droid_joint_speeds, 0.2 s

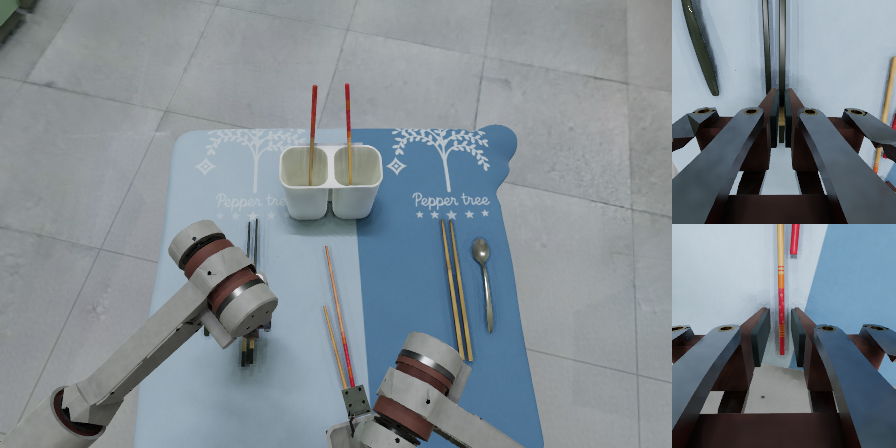R joints 142 -111 -141 -61 30 108 46, 354 97 26, 0 0 -100, 22 -98 0, 19. L joints -119 -78 138 -95 -32 107 -52, 500 246 32, -4 0 -100, 0 -100 0, 5. Camera 370 145 718, 40 -4 -92, -4 -100 3

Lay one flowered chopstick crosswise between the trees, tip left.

[0.07, 0.05, -0.14, 0.03, 0.19, -0.07, 0.08, 0.76, 0.02, 0.01, 0.00, 0.02, 0.01, -0.04, 0.02, 1.00]
